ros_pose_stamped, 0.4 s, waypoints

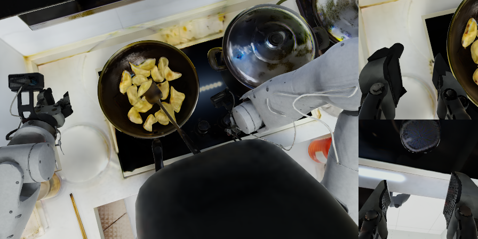R 262 -214 78, 0 0 -100, 22 -97 0, 61. L 465 268 293, 73 -16 -67, -21 -98 0, 29. Camera 185 17 995, 18 -5 -98, -30 -96 0
right_pose: {position: {x: 0.2622, y: -0.2140, z: 0.0783}, orientation: {x: -0.994, y: -0.113, z: -0.001, w: 0.002}}
right_gripper: {position: 0.0612}
left_pose: {position: {x: 0.4647, y: 0.2680, z: 0.2934}, orientation: {x: 0.908, y: -0.098, z: 0.405, w: 0.043}}
left_gripper: {position: 0.0289}

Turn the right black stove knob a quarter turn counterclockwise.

right_pose: {position: {x: 0.3001, y: -0.2070, z: 0.0292}, orientation: {x: -0.993, y: -0.115, z: 0.000, w: 0.001}}
right_gripper: {position: 0.0622}
left_pose: {position: {x: 0.4645, y: 0.2677, z: 0.2935}, orientation: {x: 0.908, y: -0.098, z: 0.405, w: 0.042}}
left_gripper: {position: 0.0298}
